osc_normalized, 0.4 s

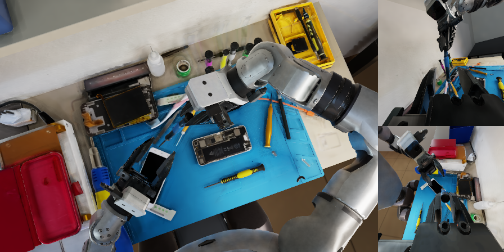R 255 -45 206, -12 77 -63, 99 11 -5, 15. L 223 17 169, 55 -82 15, -75 -56 -35, 40. Camera 131 -5 867, 16 -6 -99, -32 -95 0

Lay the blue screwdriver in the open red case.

[-0.033, 0.025, 0.003, 0.073, -0.005, 0.033, 1.00, 0.003, -0.009, 0.002, 0.000, 0.000, 0.000, 0.02]
